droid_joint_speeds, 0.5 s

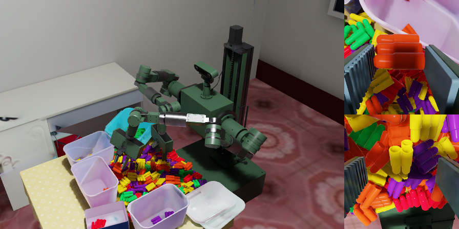R joints 27 115 2 -58 -64 -99 -90, 447 99 118, 0 -8 -100, -8 -99 8, 62. L joints -46 83 36 -64 48 -71 112, 689 124 198, 35 -9 -93, 38 -90 23, 43. Torso joints 208. Base. Camera 1169 1267 1306, -46 -68 -56, -83 56 0

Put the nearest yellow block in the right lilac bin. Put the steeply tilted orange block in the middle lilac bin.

[-0.04, 0.00, 0.05, -0.01, -0.06, -0.03, 0.01, 0.28, 0.10, 0.07, -0.02, 0.25, -0.02, -0.04, 0.28, 0.67, 0.000, 0.000, 0.000, 0.000]
